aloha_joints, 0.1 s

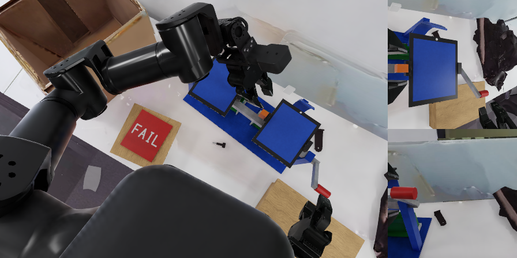R joints 55 -50 30 -154 -97 -65 -22, 255 -288 301, 84 -14 -52, -51 8 -86, 41. L joints -41 26 -48 -107 3 49 -73, 425 -38 351, -12 -70 -71, -99 17 0, 35. Camera 159 20 966, 17 9 -98, 47 -88 0
[-0.718, 0.461, -0.836, -1.865, 0.049, 0.847, -1.282, 0.32, 0.958, -0.871, 0.520, -2.681, -1.695, -1.135, -0.383, 0.38]

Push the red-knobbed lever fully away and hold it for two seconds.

[-0.718, 0.461, -0.836, -1.864, 0.049, 0.847, -1.282, 0.33, 0.964, -0.882, 0.504, -2.696, -1.697, -1.147, -0.405, 0.39]
